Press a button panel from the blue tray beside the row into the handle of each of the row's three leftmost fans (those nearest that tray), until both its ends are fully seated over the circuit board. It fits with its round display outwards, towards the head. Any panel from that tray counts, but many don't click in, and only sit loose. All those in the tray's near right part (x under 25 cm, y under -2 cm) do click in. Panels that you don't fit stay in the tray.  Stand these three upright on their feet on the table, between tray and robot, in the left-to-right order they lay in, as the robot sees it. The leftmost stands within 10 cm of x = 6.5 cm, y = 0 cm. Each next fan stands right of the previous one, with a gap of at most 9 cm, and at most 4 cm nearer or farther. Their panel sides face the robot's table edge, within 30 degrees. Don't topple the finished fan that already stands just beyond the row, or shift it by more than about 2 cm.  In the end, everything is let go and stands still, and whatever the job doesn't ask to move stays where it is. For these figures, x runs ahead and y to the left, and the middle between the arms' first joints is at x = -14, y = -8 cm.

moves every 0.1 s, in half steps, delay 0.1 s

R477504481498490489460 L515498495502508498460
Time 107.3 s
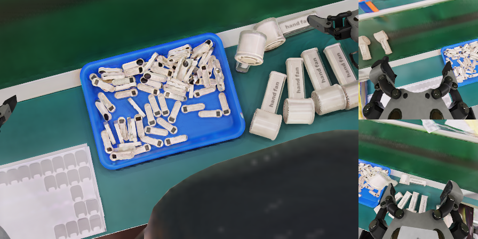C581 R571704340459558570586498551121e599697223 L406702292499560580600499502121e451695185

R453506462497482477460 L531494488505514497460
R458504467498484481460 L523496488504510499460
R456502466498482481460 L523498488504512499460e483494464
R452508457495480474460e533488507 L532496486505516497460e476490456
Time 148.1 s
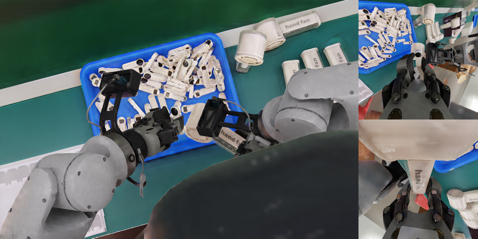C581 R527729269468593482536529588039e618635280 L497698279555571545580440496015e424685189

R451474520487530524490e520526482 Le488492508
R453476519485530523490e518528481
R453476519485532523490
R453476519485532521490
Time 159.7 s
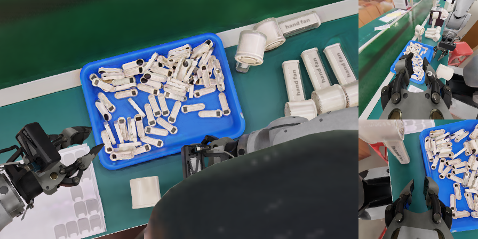C581 R501742264427568494492500600024e614656277 L463692271577529557560500420021e402651160

R522478552507502465500
R520480549507502465500
R518480549505502464500e473480521
R518480549505502464500e467484522
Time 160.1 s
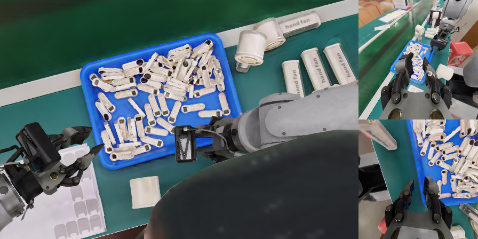C581 R508740274449586498494499600024e610649282 L463692271577529557560500420021e402651160

R518480551505502464500
R518480551506502462500
R518482551506502462500
R513488546507500469500
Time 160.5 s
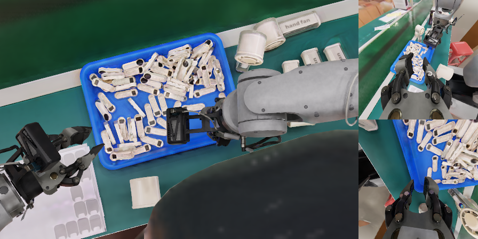C581 R515737283476597501496498600024e603645286 L463692271577529557560500420021e402651160

R512496541506500473500
R510508529503502478500
R508520522502502482500
R504530511502500490500
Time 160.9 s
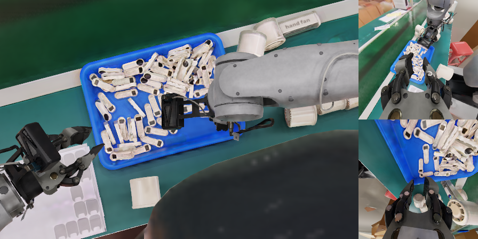C581 R518737291495600504497496600024e594643289 L463692271577529557560500420021e402651160

R499534504
R500532498498498498500
R500526498
R498520498
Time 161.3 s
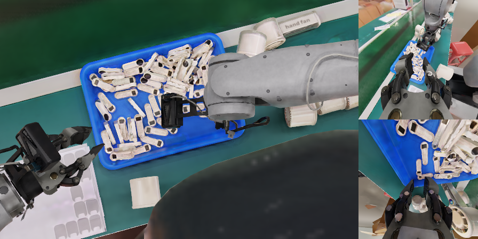C581 R519743292499600504496496600024e590645290 L463692271577529557560500420021e402651160

R498518498
R498518500
R498518500
R498518498
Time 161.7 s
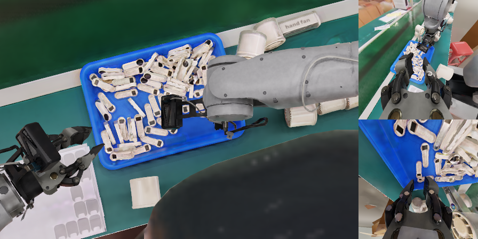C581 R519746292499600504496496600024e589646289 L463692271577529557560500420021e402651160

R498512498
R498506498
hold
hold
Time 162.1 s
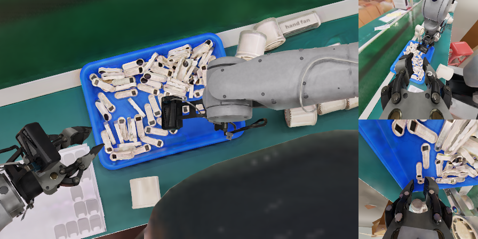C581 R519748292499600504496496600024e589648289 L463692271577529557560500420021e402651160

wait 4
R500510500
R500518500
R502520498
R502518500
R500514500
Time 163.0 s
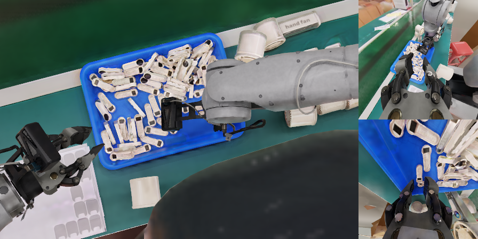C581 R519751292499600504496496600024e588649289 L463692271577529557560500420021e402651160

R500512500
R500514498
R502514498
R500508498500498500475
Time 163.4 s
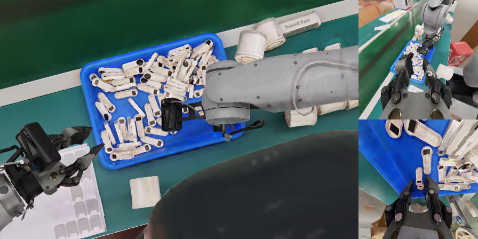C581 R519753292499600504496496600024e587650289 L463692271577529557560500420021e402651160

R500502500500498500475
R502502498500500500485
R502502498500500500485
R502502498500500500485
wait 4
R502472498
R500442498
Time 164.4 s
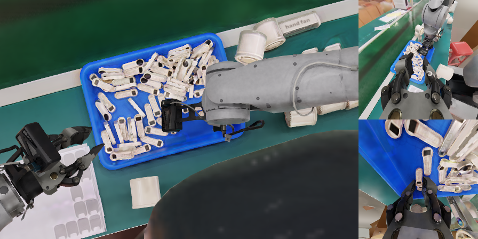C581 R519753291499600504495496600016e588650289 L463692271577529557560500420021e402650160

R495422505502498502490
R496448507 Le488480510
R495460503506490509490 Le485476511
R495456497509482516490
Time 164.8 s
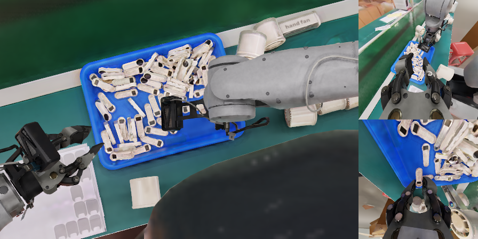C581 R518743291497600505492495600016e591645289 L463692271577529557560500420021e401649160

R493458494512476521490
R495466495512472523490
R496470491512470523490e557494483
R495468493514472523490e557498479 Le488482510
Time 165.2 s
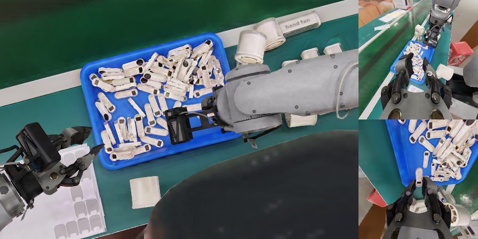C581 R516735290480597511475484595016e600641288 L463692270577529557560500420021e400648161

R494470489512474523490 Le488482510
R496472489512474523490
R497470493512472523490
R497470493512472523490
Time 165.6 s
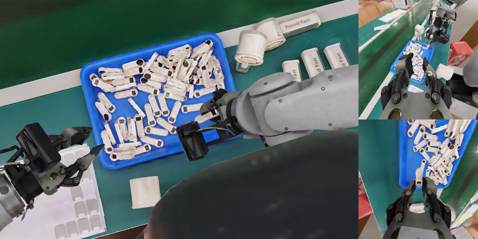C581 R514730287460591513459470586016e611640284 L463692270577529557560500420021e399646162

R497470495514474523490 L512502501486502491500
R497470493515476524490 L525504499474504480500
R497472493516476522490 L527504498470504477500
R498472491514476521490 L527504499470504477500
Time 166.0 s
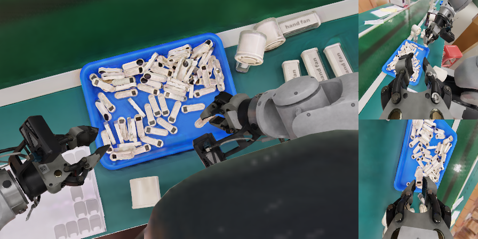C581 R512724285442581512449453572016e620638279 L466693270580529552558484420021e398647165

R495470493515476524490e539502469 L527504498470504475500
R497472495517476524490e535504469 L527504499470502475500
R498474491516478522490 L527506499470504477500
R497474493516478522490 L527504499470504477500
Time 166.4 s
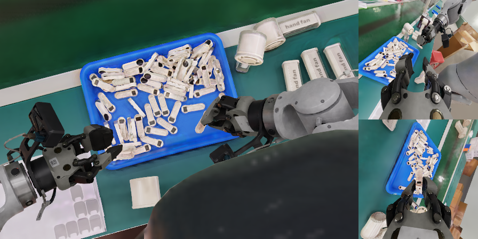C581 R510718283427568508447436555016e627638273 L472694269586525544550456426021e398652170

R495474493517478524490 L527504499470504475500
R496476497517480524490 L527506499468504475500
R497476495518480522490 L527506499468504477500
R497476495520480523490 L525506499470502477500
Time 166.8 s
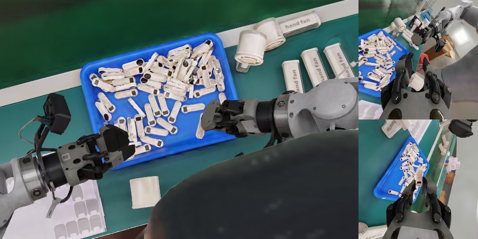C581 R508712281415553502452421537016e630638270 L478695268592517536537431438021e400657175

R495476495519482525490 L525506497470502477500
R495478495519482525490 L527508498468504477500
R495478493519482525490 L527506499468504477500
R495478493519482525490 L527508499468502477500
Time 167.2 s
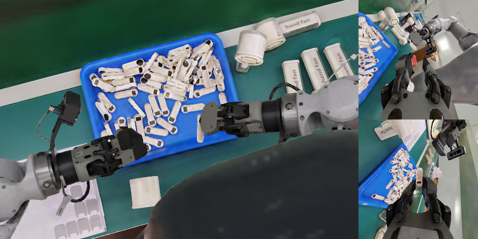C581 R507706279407536495464408517016e631639269 L484695268595508530522414455021e402662179

R495476493519480525490 L527508499470502477500
R493476492521480525490e493518503 L527508498470504477500
R493476494521482525490e491518504 L530506502475502483500
R491476494519482525490 L534506505481502486500
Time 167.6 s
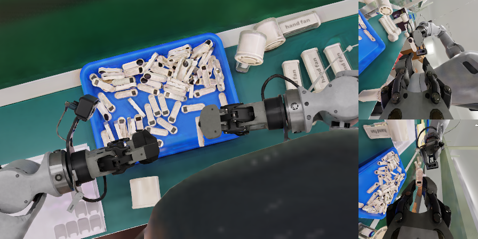C581 R506700276403519485481402498016e630641269 L490696267596499527506403475021e405667182

R491476494520482523490 L536502505488502491500
R493480496516484520490 L533502507493500496500
R495484497513488515490 L527498508e518520502
R496492501507496508490 L523498505e516518501
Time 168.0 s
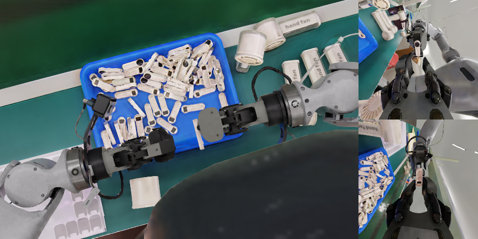C581 R505696274404506474498401484016e627643271 L497697269596495527500402482021e408671184

R496496501 L518498504
R498498502 L514500503
R497496504 L514502503
R497496504 L514500503
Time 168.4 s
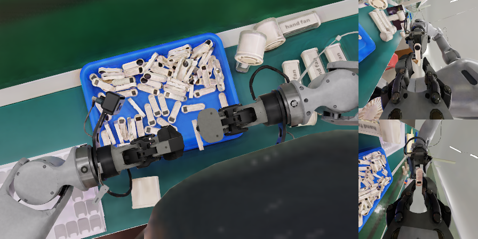C581 R504695274404505473499401483016e626644272 L500696270596495527500402483021e410674184

R499496504 L514500503
R499496504 L512500502
L506500501
hold
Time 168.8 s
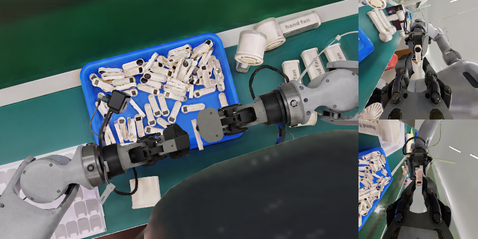C581 R504695274404505473500401483016e626644272 L503696270596495527500402483021e411675185

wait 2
L506502501
L512502502498500500500
L512500502
L512500502498502500500
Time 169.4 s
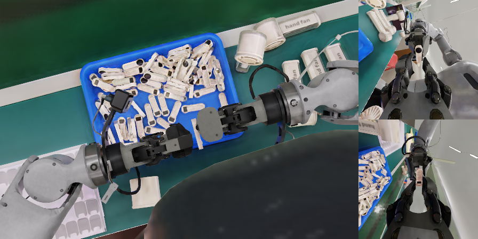C581 R504695275404505474500401483016e626644272 L504696270596495527500401483021e412675185

L511500504
L509500504498500500500
L504502501498500500479
L502502500498500500479
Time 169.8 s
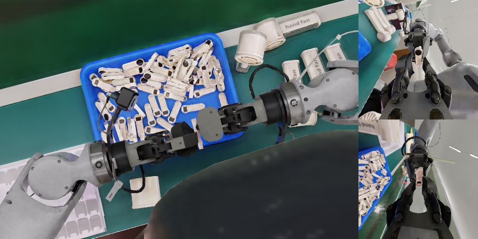C581 R504695275404505474500401483016e626644272 L506696271596495526499401484018e413676186

L500502500498500500486
L500502500500500500486
L500502500500500500486
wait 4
R500500498502500500530
R500500498500500500530
R500500498500498500524
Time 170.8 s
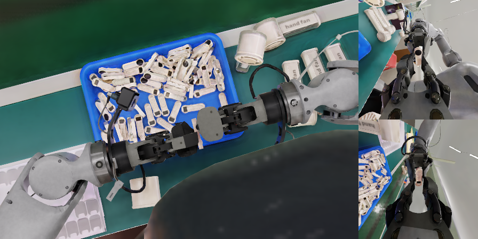C581 R504695275404505474500402482029e626644272 L506696271596495526499401485014e413676187

R500502500500498500507
hold
hold
hold
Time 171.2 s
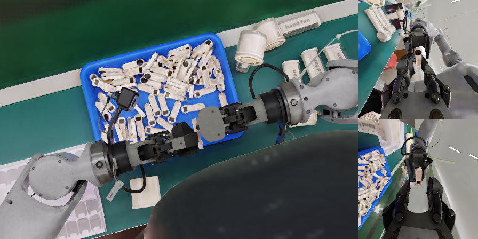C581 R504695275404505473500402482044e627644272 L506696271596495526499401485014e413676187

R529500508
R556498516500500498500
R565510530503506486500
R560516533505508478500
R552520533506508471500
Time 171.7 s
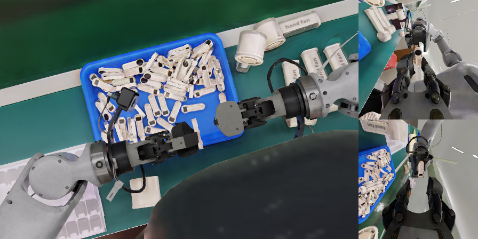C581 R514696278404511474494402482044e632641267 L506696271596495526499401485014e413676187

R548526535507510465500
R546524536508510463500
R546524536506508462500
R544522536507508465500
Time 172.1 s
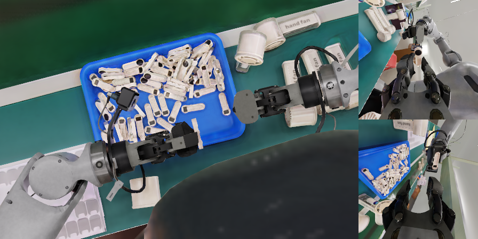C581 R524703285409537481467408479044e638636261 L506696271596495526499401485014e413676187

R544522536509508465500e515494477
R544522534508508463500
R544524534506510462500
R542524533507508465500
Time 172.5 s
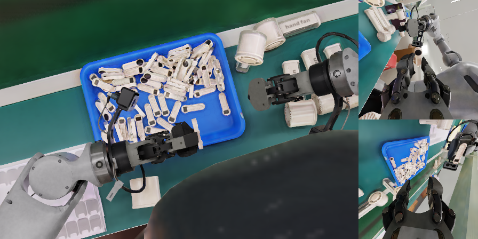C581 R534709292423562489441423478044e640634257 L506696271596495526499401485014e413676187

R542522535507508465500
R542524533508508463500
R538524533508506463500
R539524531505506464500
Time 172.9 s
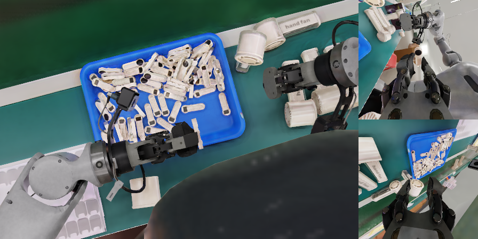C581 R544715300443582497420443479044e640632259 L506696271596495526499401485014e413676187

R540524533506508462500
R542528533508508463500
R540528533508506463500
R542528531506506462500
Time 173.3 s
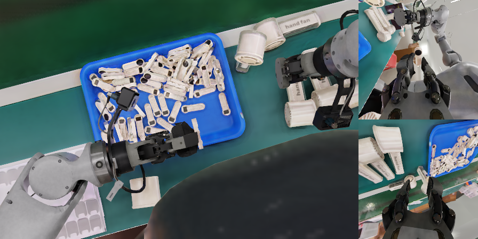C581 R553721307468594505407469483044e636631264 L506696271596495526499401485014e413676187

R540528533505506464500
R533534527504506470500e466506536
R526538524503504474500
R516546512499502484500
